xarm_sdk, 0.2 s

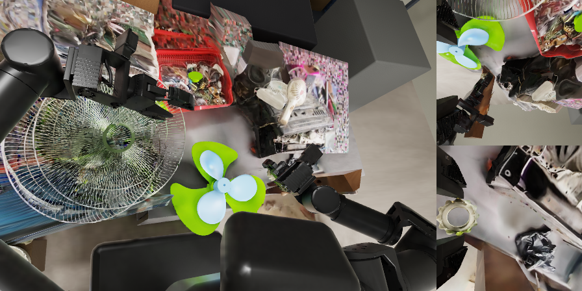R 313 -365 82, 24 -31 -92, -77 -63 1, 52. L 439 36 313, -6 -85 -53, -10 -52 85, 68. Camera 146 196 923, 29 -36 -88, -11 -93 35
right.set_servo_cartesian([313.4, -365.5, 82.3, 179.5, -23.2, -50.5])
right.set_gripper_position(533)
left.set_servo_cartesian([438.7, 35.5, 312.6, 121.9, -2.8, -6.1])
left.set_gripper_position(706)

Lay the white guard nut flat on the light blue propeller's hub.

right.set_servo_cartesian([314.1, -349.1, 128.0, 179.8, -22.0, -44.4])
right.set_gripper_position(462)
left.set_servo_cartesian([438.9, 35.5, 312.7, 121.9, -2.7, -6.1])
left.set_gripper_position(705)
